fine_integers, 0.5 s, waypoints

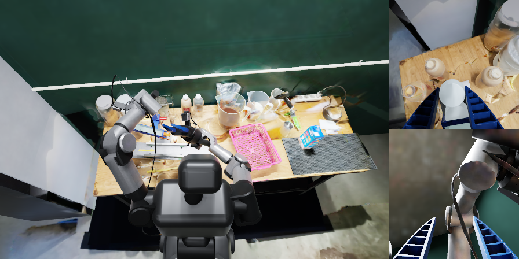R 342 116 499, -15 55 82, 32 81 -49, 55. L 447 384 369, 8 64 -76, 98 -18 -5, 38. Camera -181 -18 1344, 51 1 -86, -1 -100 -2
34233,11608,49942,-5626,-2451,-2688,5515,44667,38439,36904,-19898,-16276,-6833,3778

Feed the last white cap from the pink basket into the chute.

34251,11652,50028,-5670,-2437,-2668,5612,44550,36758,35690,-19920,-16260,-6645,5440
